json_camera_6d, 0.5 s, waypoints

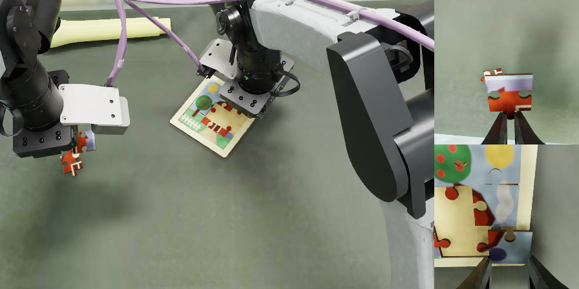R 59 -63 785, 3 37 93, 57 -77 28, 28. L -202 -4 657, 3 42 91, 18 89 -41, 5. Camera 718, -3 -40 -92
{"right": {"position": [0.059, -0.063, 0.785], "rotation": [-0.819, -0.523, 0.235, 0.572, -0.769, 0.284], "gripper": 0.028}, "left": {"position": [-0.202, -0.004, 0.657], "rotation": [0.984, -0.173, 0.049, 0.178, 0.893, -0.414], "gripper": 0.005}}

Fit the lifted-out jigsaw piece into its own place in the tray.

{"right": {"position": [0.052, -0.058, 0.781], "rotation": [-0.818, -0.523, 0.240, 0.575, -0.761, 0.300], "gripper": 0.023}, "left": {"position": [-0.202, -0.004, 0.657], "rotation": [0.984, -0.173, 0.050, 0.178, 0.893, -0.414], "gripper": 0.001}}
